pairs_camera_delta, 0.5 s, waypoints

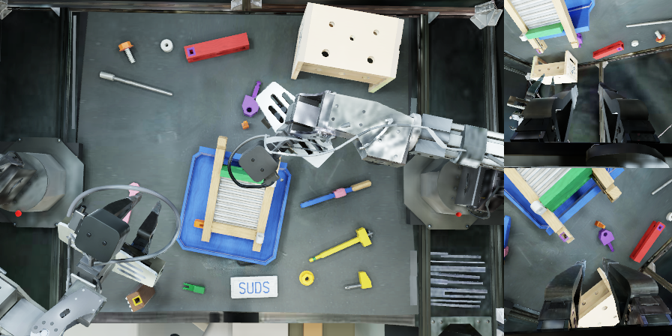R 48 -75 664, -25 -1 97, -66 -73 -18, 22. L -166 56 566, 35 -64 68, -89 -46 2, 25. Camera 859, 2 -5 -100

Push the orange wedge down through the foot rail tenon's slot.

R: position x=-37 y=-21 z=+34 rotation rx=-4.1 ry=+6.0 rz=+12.9 grip=-1 | L: position x=-6 y=+0 z=-14 rotation rx=+3.9 ry=+1.8 rz=+1.6 grip=-1
